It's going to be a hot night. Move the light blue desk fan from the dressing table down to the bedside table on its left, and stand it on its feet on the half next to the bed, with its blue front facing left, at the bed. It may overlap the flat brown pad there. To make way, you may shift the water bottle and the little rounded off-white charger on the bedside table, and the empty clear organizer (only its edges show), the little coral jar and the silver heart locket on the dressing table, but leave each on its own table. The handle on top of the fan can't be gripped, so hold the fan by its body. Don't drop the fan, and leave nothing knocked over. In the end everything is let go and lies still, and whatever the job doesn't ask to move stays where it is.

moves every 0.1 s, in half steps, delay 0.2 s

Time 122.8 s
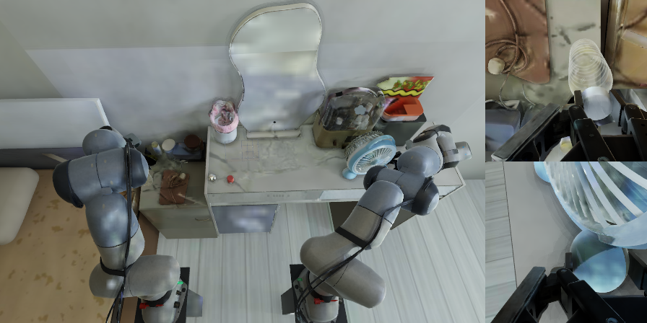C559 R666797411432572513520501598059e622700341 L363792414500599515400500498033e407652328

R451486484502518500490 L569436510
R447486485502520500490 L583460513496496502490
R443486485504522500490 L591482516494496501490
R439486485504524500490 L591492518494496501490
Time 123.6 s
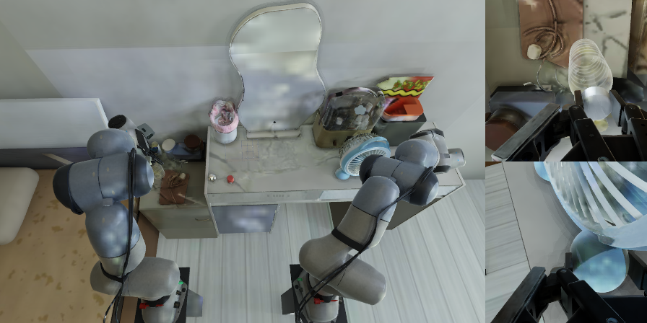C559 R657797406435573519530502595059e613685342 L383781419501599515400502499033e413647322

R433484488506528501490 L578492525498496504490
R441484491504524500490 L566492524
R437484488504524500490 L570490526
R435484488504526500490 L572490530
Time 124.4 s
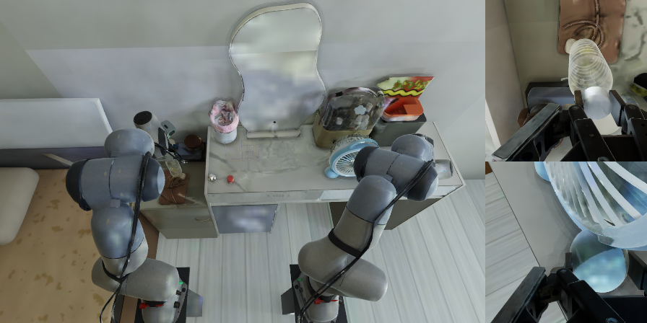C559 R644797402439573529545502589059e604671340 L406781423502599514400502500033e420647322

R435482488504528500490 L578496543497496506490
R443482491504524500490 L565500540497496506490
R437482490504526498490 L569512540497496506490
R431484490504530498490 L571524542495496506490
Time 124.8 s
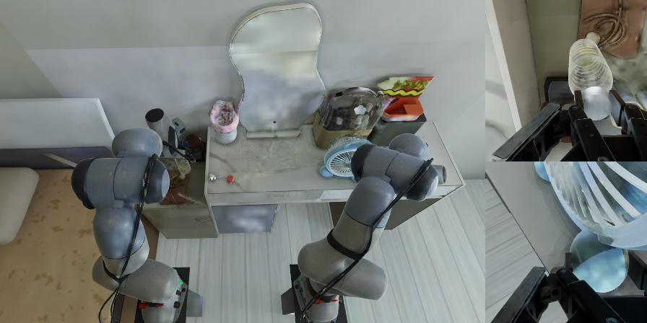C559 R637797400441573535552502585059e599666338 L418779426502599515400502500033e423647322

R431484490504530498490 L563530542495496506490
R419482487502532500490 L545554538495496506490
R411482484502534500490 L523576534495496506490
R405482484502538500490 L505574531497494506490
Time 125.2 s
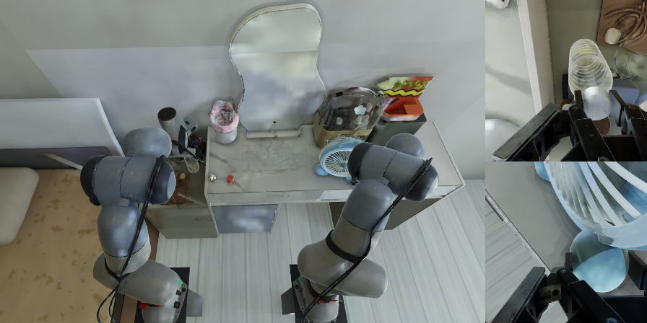C559 R630797398445573541561501579059e595660335 L429781428503599515400503500033e427649323

R401482479502540500490 L499566532499494506490
R400482477502540498490 L499550532502494504490
R402482475502538498490 L501536532502494502490
R406482474500536498490 L503522530502494502490
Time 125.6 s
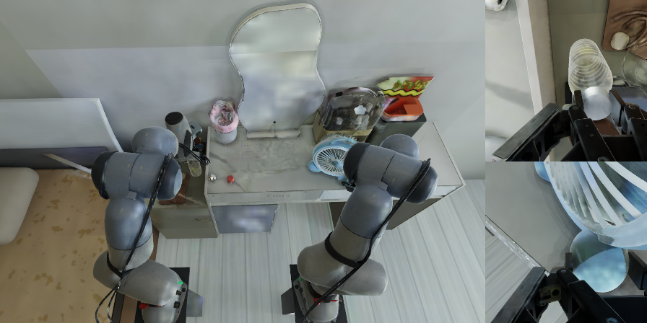C559 R619797398453573550573501568059e589654331 L430790428501599513400501500033e429653328

R410480474500536498490 L503514530502494502490
R412480474500536498490 L503510528502494500531
R412480474500536498490 L503508528502494500531
R412480472498536500490 L503508528502494500531
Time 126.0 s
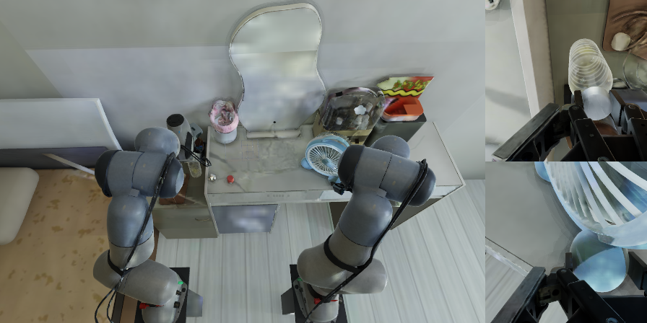C559 R607797397462572558584501554059e583649326 L430793428500599513400500500033e430655330

R412480472498536500490 L503508528502494500525
R414480472498534500490 L504480524500494502513
R416480472498532498490 L503452516
R426482473498528498490 L518430496494488499500
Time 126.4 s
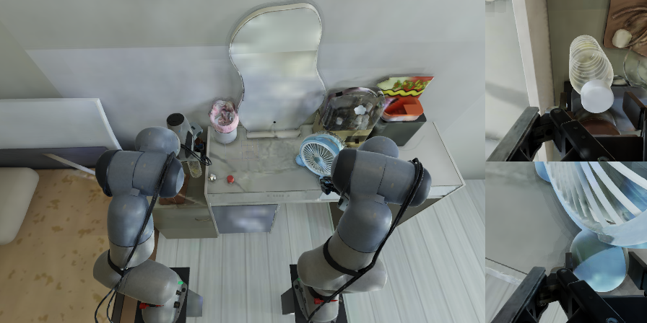C559 R596797396473572564593501538059e578646323 L430792430501599514400501499063e430655331

R436484472498524500490 L532416475488482497500
R450486473498518500490 L535416463486480497500
R458488474498516500490 L549426448482474494507
R462492475498516500490 L558440439479468492507
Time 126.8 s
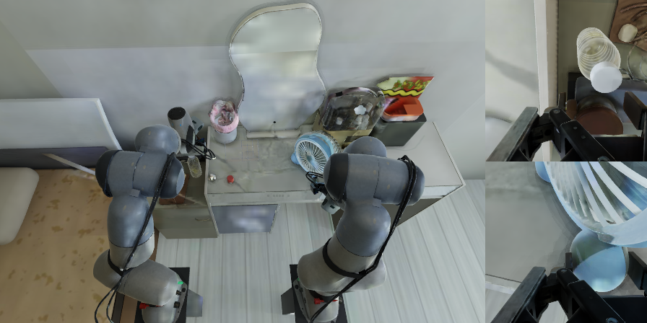C559 R586797395482572567597500525059e573644321 L434786433502599513400503491064e430654329

R468490475496512500490 L543460446482474494507
R468492473496510500490 L549464444480472494505
R468494473496510500490 L555464443479466490500
R472494473496508500490 L545468450483472492500
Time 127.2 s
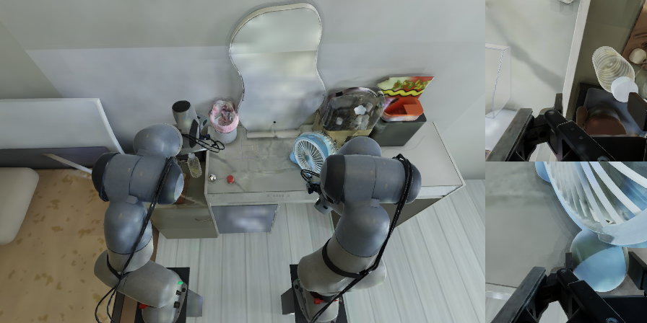C559 R582797395486571569598500519059e571644321 L443779428505600506403506477071e431651325

R476494472494506499490 L555462449481470490500
R480494472494504499490 L563460443479464488500
R482494472494502499490 L551464450483472488500
R482494472494502499528 L559460449481470488507
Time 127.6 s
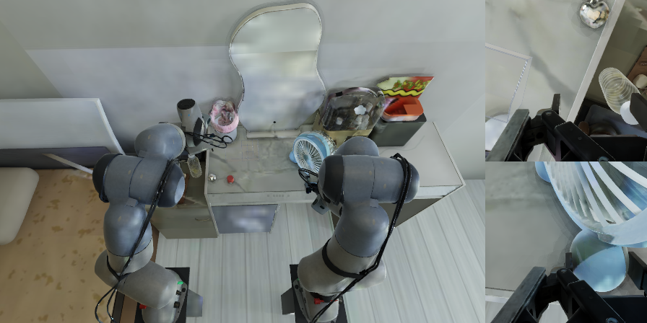C559 R581797396488571569599500516059e570644321 L450777423508600499408507461075e432650323

R482494472494502499528 L567460444479466486507
R484494473494502499528 L555464451483472488507
R488494477498502500523 L564464454481470488505
R499490490500502500511 L573464452479464488500
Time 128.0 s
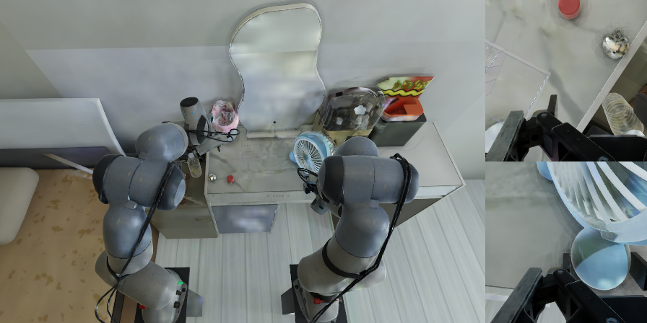C559 R579798394489572568599500516070e570644320 L459774418515599493416509446082e433649321

R508490499 L558468459483472490500
R513474487 L567470464481470488500
R519456470 L575472465479466486500
R517460469 L561474469483472488500
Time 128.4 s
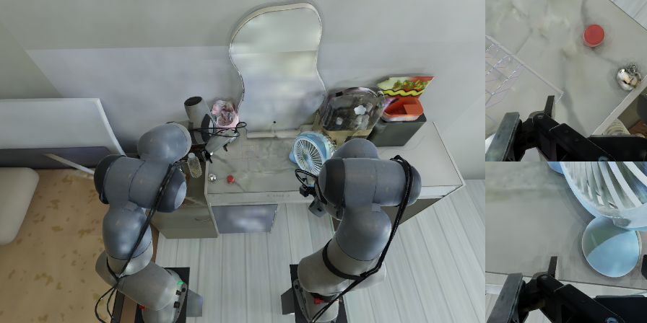C559 R577797391489573567599500516087e570642317 L468772414521597488427508432086e434648320

R533452473504486500500 L569478474481470490500
R546448478506470501500 L578482479479468488500
R547460486504472500500 L568486482481472490500
R554468499504472502500 L575494489481472490500
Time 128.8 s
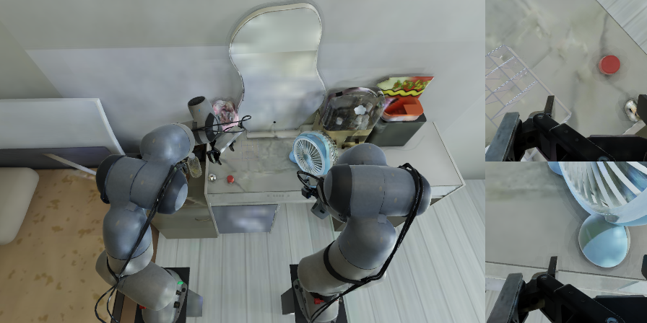C559 R579791387487573567598499519087e571639310 L478770411529595485439507421086e435648320

R547478508504466502500 L583500493479468490500
R535490513501470506500 L573502496481472490500
R539494517501468506500 L580502499481472490500
R544496522502464504500 L586502500479470490500
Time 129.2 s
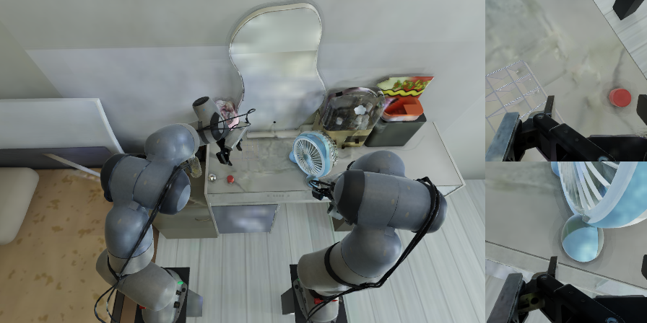C559 R587786386478572565593496535087e575637304 L489769410537591484453503412086e437649321

R542498522500468504500 L576500499481472490500
R550500523498466504500 L582500499481470490500
R552506523496462504500 L588500500479468488500
R546512520495468506500 L576500501483472490500
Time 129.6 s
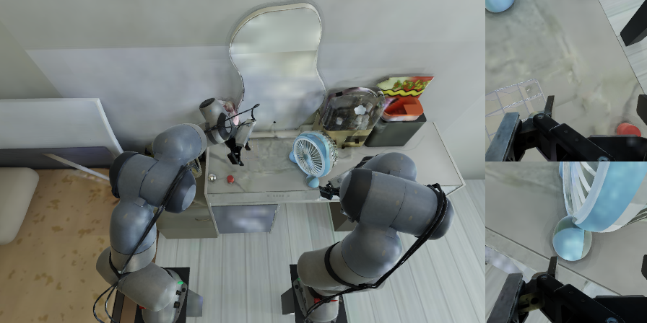C559 R593783387467570563586494551087e578637303 L501770411544588483468498405086e440652324

R548520522494466503500 L582502503483470490500
R546528520492462503500 L588502508483468490500
R539532517490466503500 L576502507485472491500
R534534519488466503500 L581506509485472491500
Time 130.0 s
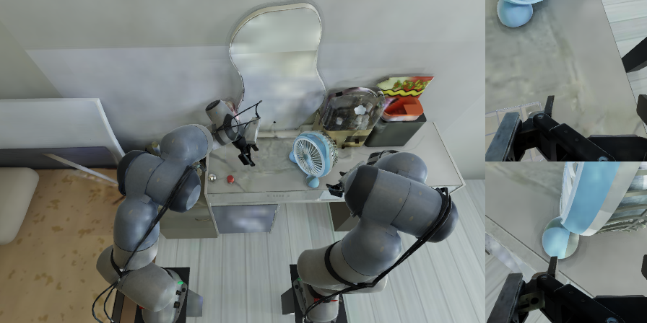C559 R598779390457569559575491565087e580637304 L513770411552584482482490402086e443655326

R528538521488464503500 L587510512485470491500
R522538520488464503500 L587510512487470493500
R518540522488464503500 L593518516489474493500
R514544519488464503500 L595524518489478493500
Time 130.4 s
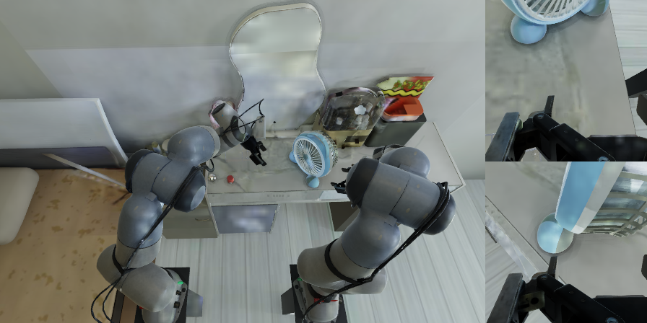C559 R602778393449569552563489577087e582640309 L524771412559579484497483402086e446658328

R510546519488462503500 L596530523491480493500
R509546511488470501500e509544579 L574526521492484495500
R507548513488468501500e509546579 L574532527494488497500
R505548510490466499500 L576536529496492498500
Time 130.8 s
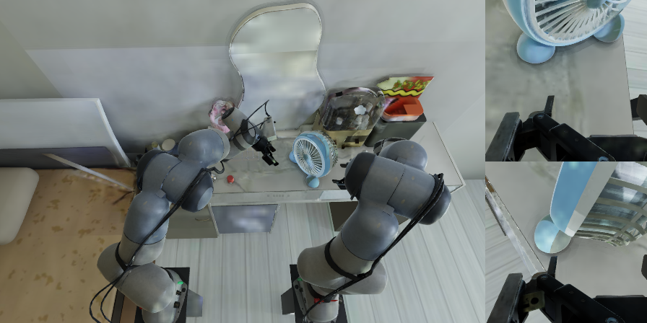C559 R602778397442569544551489585087e584643316 L537774414563577487508477403086e451664330

R503548512490462499500 L585540534498494498500
R505546509488468499500 L572532528
R503548514488462499500 L570536528
R501550516488456499500 L564534526
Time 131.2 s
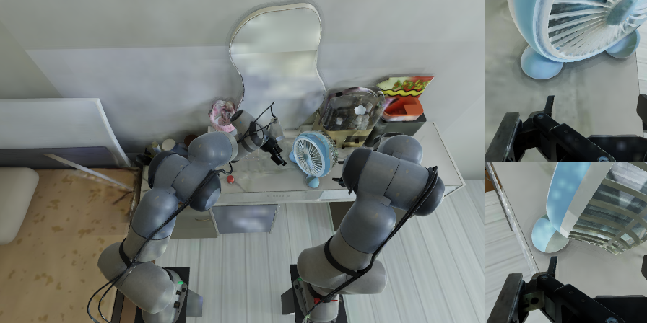C559 R602779400437568537539487591087e585646321 L547779417564576488512474404086e455672334

R501550514488460499500 L552526523
R500554520488456497500 L537516515
R500558518488452497500 L521508510
R501556512486458497500 L512500505
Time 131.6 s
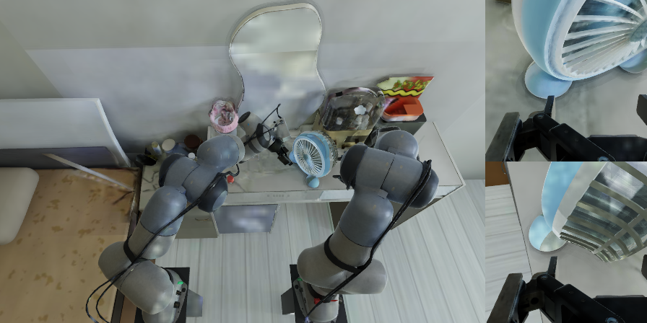C559 R601780404433569527524485596087e585649326 L554784420565575488513474404086e459680337

R503554510486462497500 L508496501
R503554506486466499500 L506494499
R504552502486466499500 L504496498
R506550501486468499500 L504498496
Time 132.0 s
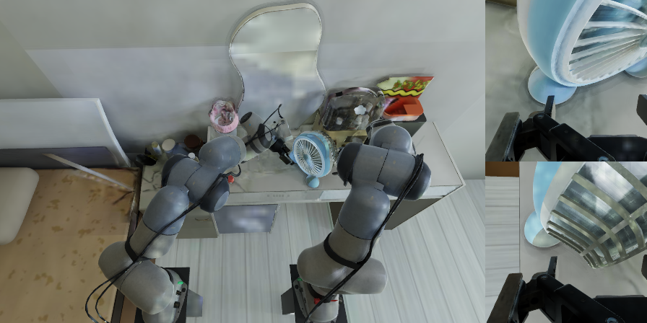C559 R599781409430570516507483598087e586654332 L556785421566575489513474404086e460682337

R508550497486474499500
R509550495486474499500
R507550495484474499500 L496502500
R507548493484474499500 L494502501
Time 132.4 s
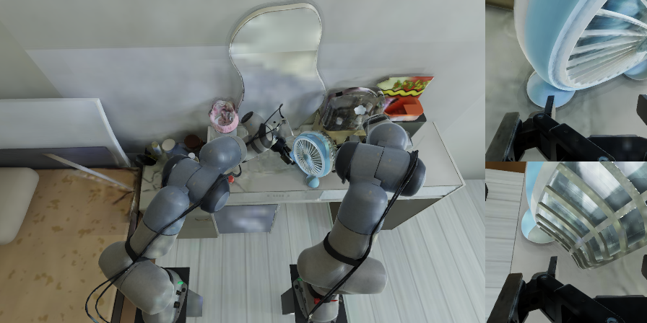C559 R599782412430570509495482598087e586658336 L557784421565575489512474404086e460682337

R509546491484480499500 L496502502
R509546485484486499500
R512546479484490499500
R510544477484490499500
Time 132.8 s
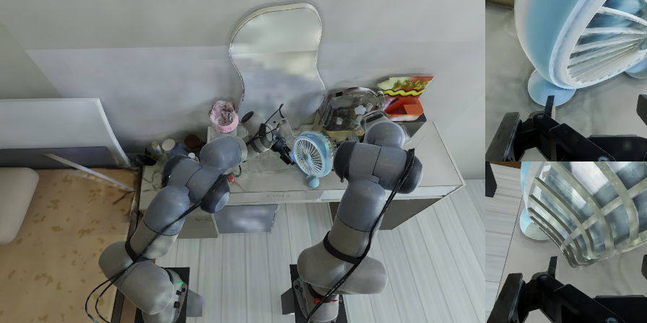C559 R598783414430571504488482598087e586660339 L557785421565576489512475404086e461682337

R510540481486494499500
R507532489490496499500
R505522494492500499500
R500510498
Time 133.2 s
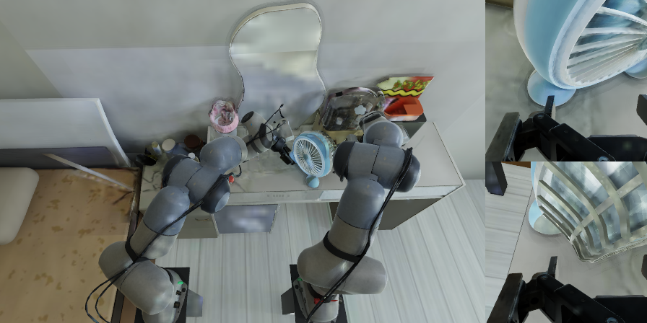C559 R599786411430571498483486598087e587663341 L557785421565576489512475404086e461682337

hold
R498492502
R498490502
R498490500
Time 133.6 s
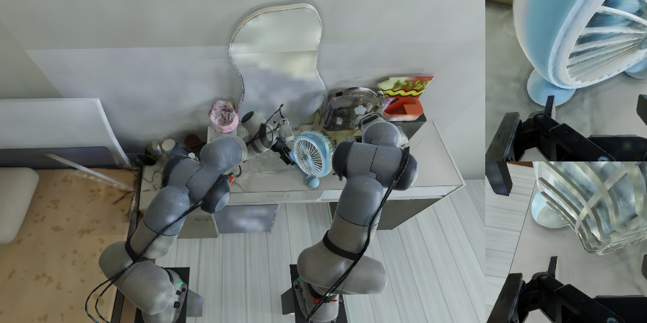C559 R600789411430571496483489598087e587665343 L557785421564576488512475404086e461682337

R498492498
R496494496
R496494496
R496494496
R496496496
R497498494
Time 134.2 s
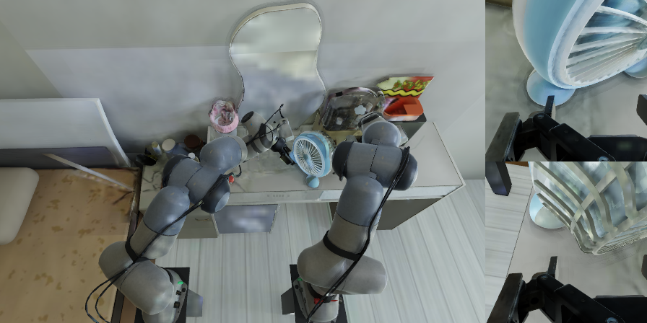C559 R600789412430572496483489598087e587665342 L557785421564576488512475404086e461682337

R497500494
R498500496
hold
hold
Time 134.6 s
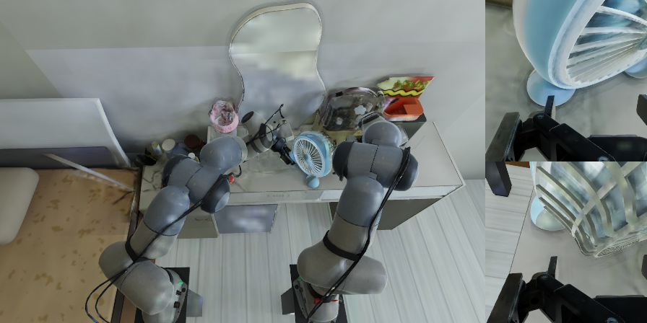C559 R599788411430571496483489598087e587665342 L557785421565576488512475404086e461682337

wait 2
R493504507500498500500 L507500509498496500500
R485506513500496500500 L517502518
R478508520500494500500 L524504526500494500500
R476508524500492500500 L529508531500494500500
